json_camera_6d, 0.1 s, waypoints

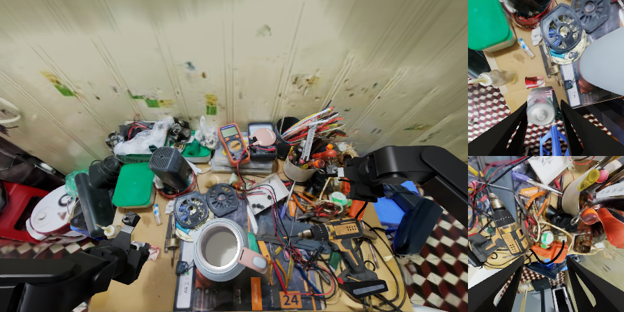R 347 88 564, 1 42 91, 16 -90 41, 70. L -253 254 492, 6 28 96, 97 23 -13, 48. Base. Camera 730, 0 -50 -86
{"right": {"position": [0.347, 0.088, 0.564], "rotation": [-0.988, -0.137, 0.076, 0.156, -0.899, 0.408], "gripper": 0.070}, "left": {"position": [-0.253, 0.254, 0.492], "rotation": [0.253, -0.933, 0.257, 0.966, 0.226, -0.128], "gripper": 0.048}, "base": [0.000, 0.000, 0.000]}

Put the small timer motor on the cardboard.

{"right": {"position": [0.356, 0.093, 0.569], "rotation": [-0.997, -0.007, 0.083, 0.043, -0.897, 0.439], "gripper": 0.072}, "left": {"position": [-0.257, 0.285, 0.502], "rotation": [0.185, -0.951, 0.249, 0.982, 0.167, -0.093], "gripper": 0.005}, "base": [0.000, 0.000, 0.000]}
